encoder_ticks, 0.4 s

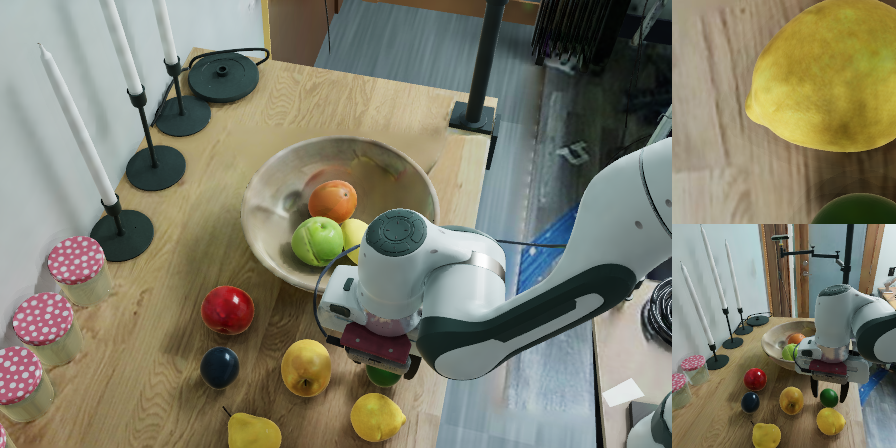R joints -7 -5 7 -141 -1 136 -34, 472 4 39, 0 0 -100, 98 -18 0, 67. Camera 455 521 1087, 10 -59 -80, -99 -16 0
1972,1986,2129,449,2041,3598,1661,67

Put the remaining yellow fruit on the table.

1972,1951,2128,465,2043,3548,1663,68
